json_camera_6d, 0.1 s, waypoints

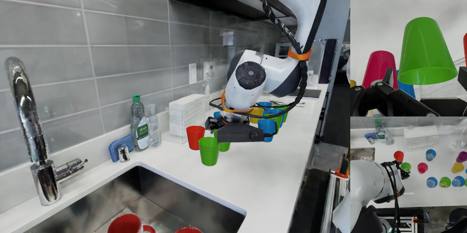R 188 59 749, 4 46 89, -100 2 3, 88. Camera 375, -4 -95 -31
{"arm": {"position": [0.188, 0.059, 0.749], "rotation": [0.007, 0.887, -0.462, -0.999, 0.024, 0.032], "gripper": 0.088}}

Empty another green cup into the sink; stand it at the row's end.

{"arm": {"position": [0.188, 0.058, 0.755], "rotation": [0.011, 0.896, -0.444, -0.999, 0.030, 0.036], "gripper": 0.088}}
